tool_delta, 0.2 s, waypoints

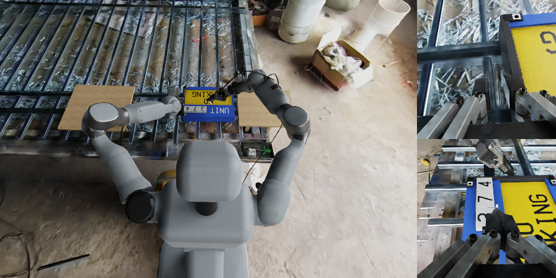R 22 991 850, -79 60 6, 5 -3 100, 2. L -152 1070 912, 2 71 70, 100 -2 -2, 16. Camera 1206, 2 86 51, 100 -3 0

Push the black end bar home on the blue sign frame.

R517487508491511504498 L511480482496501504509
